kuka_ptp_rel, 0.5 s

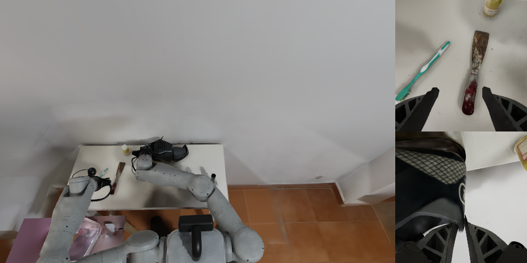R joints -2 -119 -9 -42 -52 5 63, 578 279 118, 84 12 -52, 0 97 23, 12. L joints 54 30 -43 -110 -115 48 5, 360 496 125, 47 5 -88, 10 -99 0, 59. Camera -81 13 1212, 57 -4 -82, -4 -100 2

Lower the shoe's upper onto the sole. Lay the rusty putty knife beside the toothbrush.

R: PTP_REL {A1 4.84, A2 5.74, A3 4.16, A4 -17.09, A5 0.39, A6 3.59, A7 10.94}
R: GRIP(36.5)
L: GRIP(60.4)
